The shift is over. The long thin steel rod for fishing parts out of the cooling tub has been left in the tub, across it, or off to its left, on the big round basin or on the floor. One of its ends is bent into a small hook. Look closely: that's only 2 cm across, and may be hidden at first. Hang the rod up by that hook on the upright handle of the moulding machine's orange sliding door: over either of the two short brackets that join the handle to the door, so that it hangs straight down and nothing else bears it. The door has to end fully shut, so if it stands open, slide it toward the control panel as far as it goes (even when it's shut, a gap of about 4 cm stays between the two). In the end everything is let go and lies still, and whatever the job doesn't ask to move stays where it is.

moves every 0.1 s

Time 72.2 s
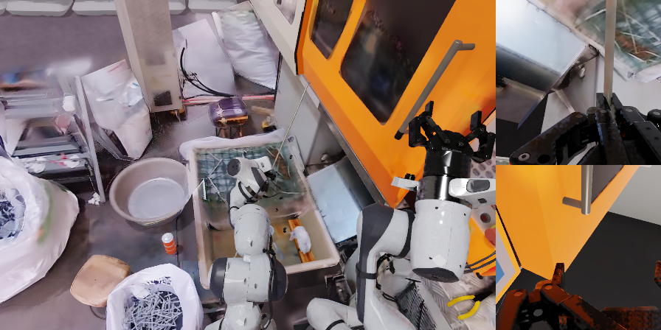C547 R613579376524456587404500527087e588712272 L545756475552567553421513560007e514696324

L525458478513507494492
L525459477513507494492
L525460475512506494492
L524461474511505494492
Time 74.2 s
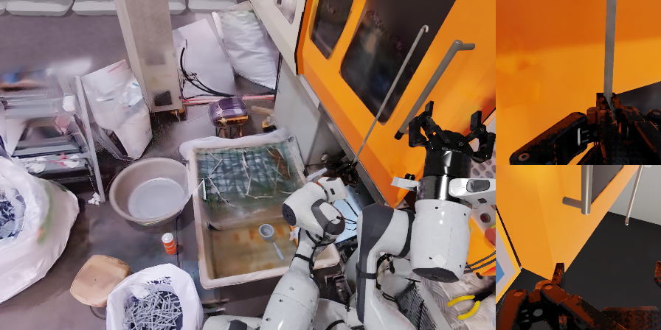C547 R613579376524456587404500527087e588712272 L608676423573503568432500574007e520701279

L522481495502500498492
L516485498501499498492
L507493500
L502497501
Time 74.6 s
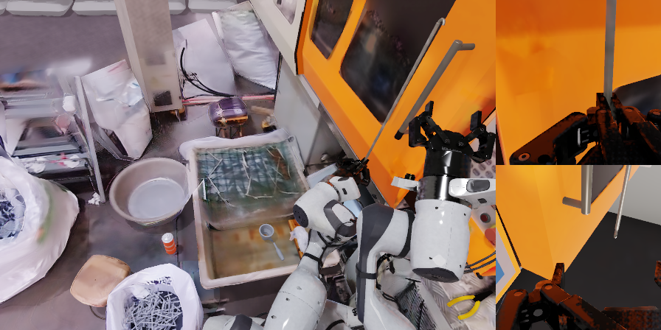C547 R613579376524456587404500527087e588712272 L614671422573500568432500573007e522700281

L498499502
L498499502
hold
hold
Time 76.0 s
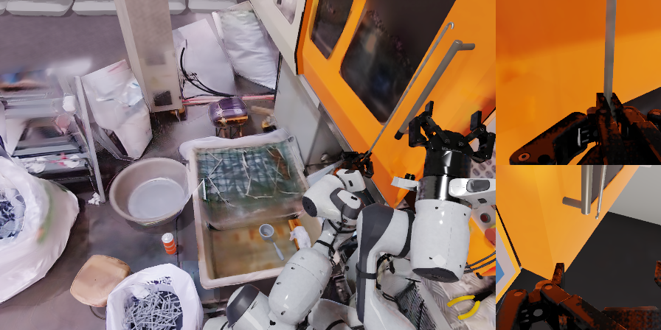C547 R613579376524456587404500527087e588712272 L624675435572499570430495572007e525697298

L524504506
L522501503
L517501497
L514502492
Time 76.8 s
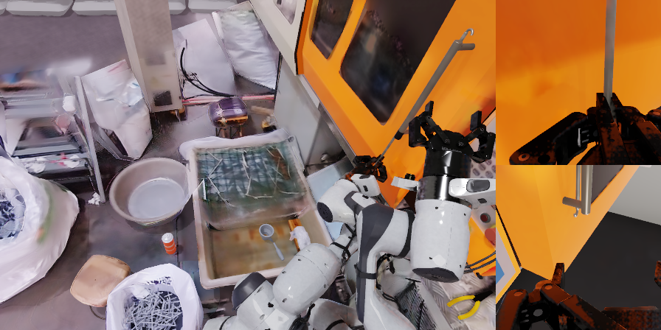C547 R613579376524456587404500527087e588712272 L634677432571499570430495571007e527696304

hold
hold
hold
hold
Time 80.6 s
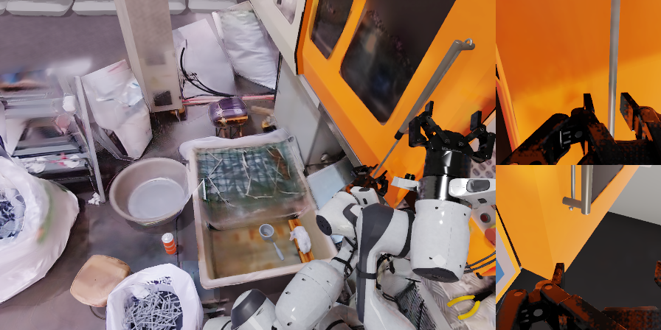C547 R613579376524456587404500527087e588712272 L632682422572500570431494572033e527698292

L479500484
L474500488
L468499490
L464500491
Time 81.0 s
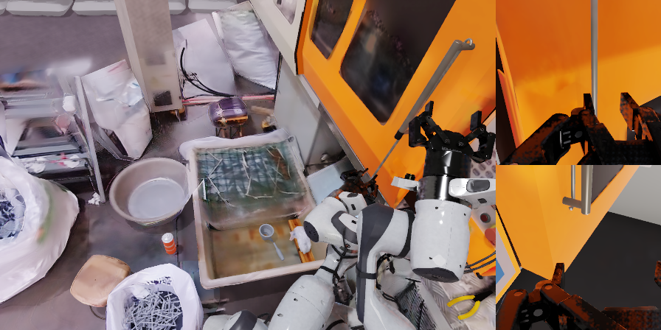C547 R613579376524456587404500527087e588712272 L622683418572500570430494572033e523700282

L465500490
L480499495
L494499499
L502499502
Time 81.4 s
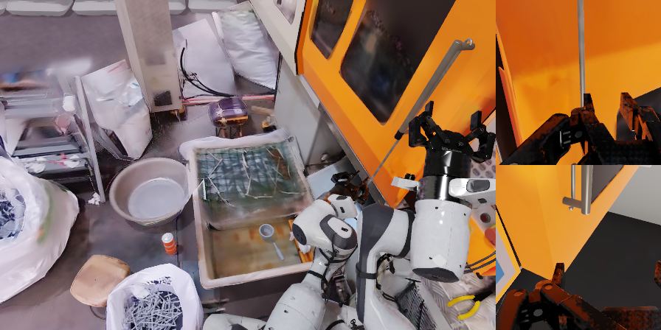C547 R613579376524456587404500527087e588712272 L614683415572500569431495572033e518702275

L500497502
L499497501
L499498501
hold
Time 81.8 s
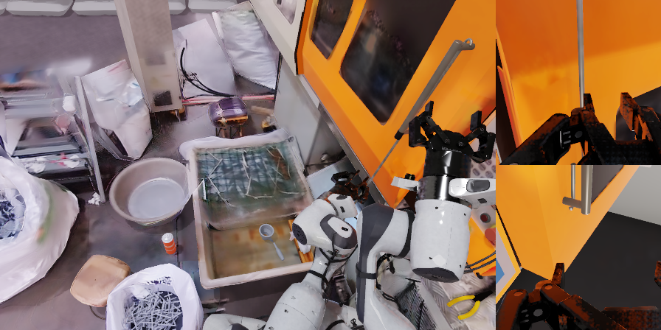C547 R613579376524456587404500527087e588712272 L614683415572500569431495572033e519702275

hold
hold
hold
hold
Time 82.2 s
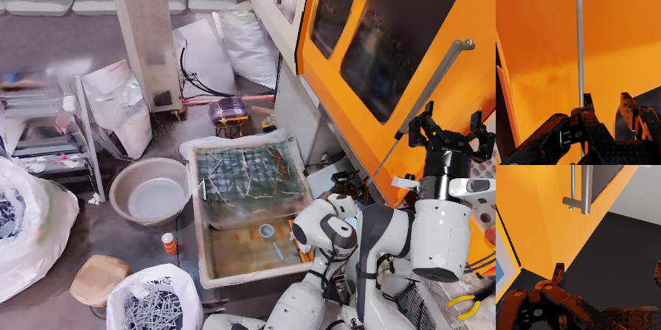C547 R613579376524456587404500527087e588712272 L614683415572500569431495572033e519702275

hold
hold
hold
hold
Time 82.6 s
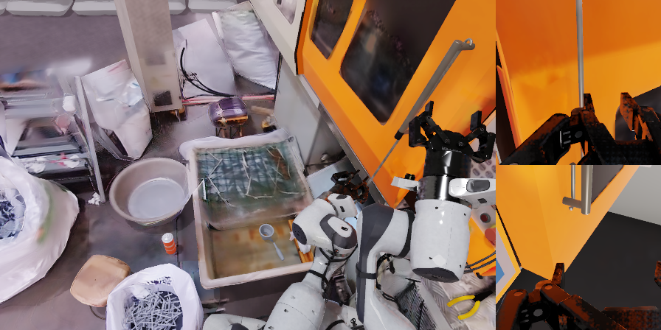C547 R613579376524456587404500527087e588712272 L614683415572500569431495572033e519702275

hold
hold
hold
hold
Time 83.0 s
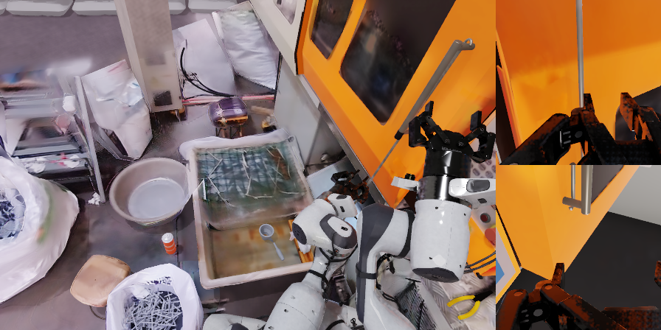C547 R613579376524456587404500527087e588712272 L614683415572500569431495572033e519702275

done
